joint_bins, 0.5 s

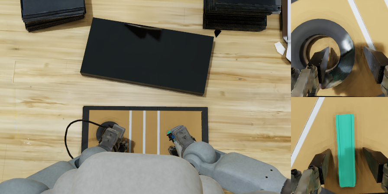R joints -54 45 -45 103 63 -35 38, 207 -120 21, 21 14 -97, 55 -84 0, 51. L joints 77 -55 22 -103 -48 33 -38, 213 96 26, 35 -14 -93, -36 -93 0, 52. Camera 86 -9 1443, 20 1 -98, 6 -100 0

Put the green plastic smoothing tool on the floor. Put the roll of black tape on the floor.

127 128 128 130 127 131 130 22 128 129 128 126 128 129 128 23
